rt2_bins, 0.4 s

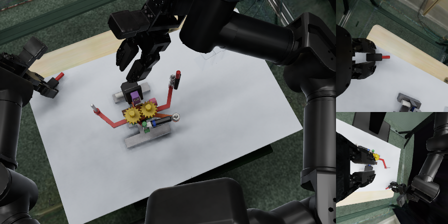R 478 2 263, -10 57 -82, 98 17 0, 22. L 631 247 28, 11 -25 -96, -89 -45 1, 29. Camera 131 40 1046, 25 -12 -96, -39 -92 1

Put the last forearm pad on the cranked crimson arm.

0 128 128 128 128 128 128 187 127 129 155 127 128 129 255
